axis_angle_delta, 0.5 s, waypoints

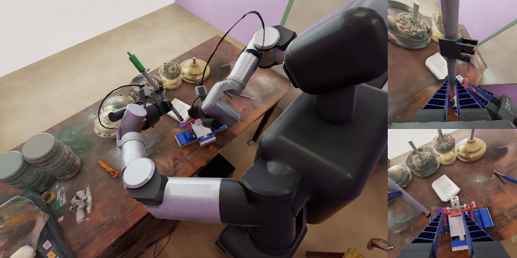R 432 -42 153, 63 -26 -73, -48 -87 -11, 46. L 528 42 190, 29 -79 -54, -53 -60 60, 17. Camera 49 386 910, 37 -39 -85, -72 -69 0

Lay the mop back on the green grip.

right position: 0.5 -1.3 -3.6; rotation: -0.72 -0.35 0.59 10.9; gripper: 4.6
left position: 0.1 0.0 0.1; rotation: -0.60 0.28 0.75 0.5; gripper: 0.0
